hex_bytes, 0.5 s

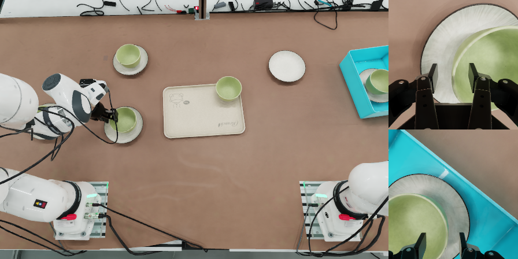R 895 929 518, -13 98 13, 69 18 -70, 45. L -401 978 379, 19 98 0, 98 -19 0, 45. Camera 1038, -2 95 32, 100 2 0

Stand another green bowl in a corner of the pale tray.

8028068028008008007D98008008008008008007CC
